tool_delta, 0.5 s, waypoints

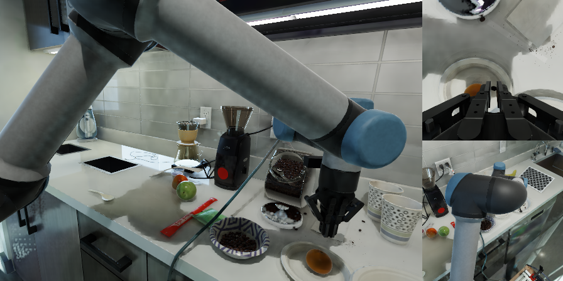R 291 294 433, -1 100 0, 100 1 1, 8. Camera 378, 1 21 98, 100 -4 0

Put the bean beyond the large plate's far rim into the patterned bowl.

R525324503499500455492
